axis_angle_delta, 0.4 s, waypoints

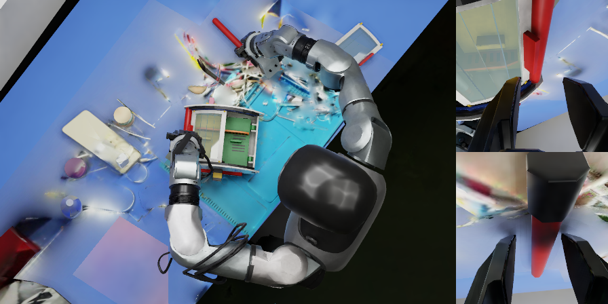R 371 -286 12, 47 -8 -88, 26 96 5, 35. L 345 8 110, 34 -37 -87, 88 46 15, 34. Camera 130 154 1206, 10 -15 -98, -84 -55 0

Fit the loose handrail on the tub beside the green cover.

right position: 0.0 0.0 0.0; rotation: -0.09 -0.26 0.96 0.2; gripper: 0.0
left rotation: 0.95 -0.02 -0.32 0.1; gripper: 3.5
